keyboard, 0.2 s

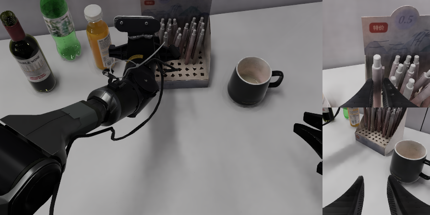R 264 528 268, -66 36 66, 70 1 71, 25. L -30 549 498, 7 38 92, 100 -1 -7, 10. Camera 697, 0 87 50, 100 0 0

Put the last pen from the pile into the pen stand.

R> x1 L> f5 x10
